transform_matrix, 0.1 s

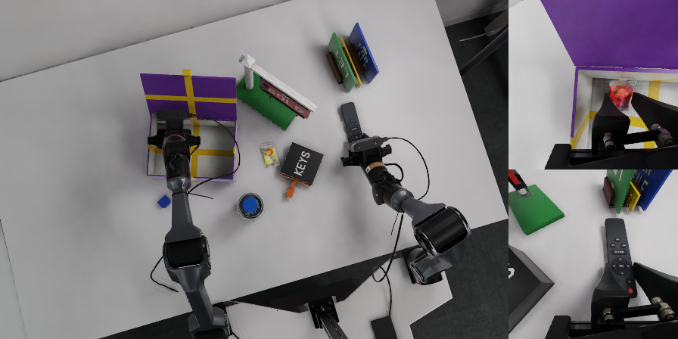R 371 -234 17, 73 0 -68, 0 -100 0, 39. L 526 266 38, 40 8 -91, -25 -95 -19, 40. Camera 223 105 1470, 10 -2 -99, -27 -96 -1
right matrix: 0.678 -0.005 0.735 0.371 -0.002 -1.000 -0.004 -0.234 0.735 0.001 -0.678 0.017; gripper: 0.039
left matrix: 0.883 -0.246 0.399 0.526 -0.301 -0.950 0.081 0.266 0.359 -0.191 -0.913 0.038; gripper: 0.040

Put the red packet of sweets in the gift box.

right gripper: 0.025
left matrix: 0.888 -0.241 0.393 0.524 -0.295 -0.952 0.084 0.267 0.354 -0.191 -0.916 0.039; gripper: 0.020
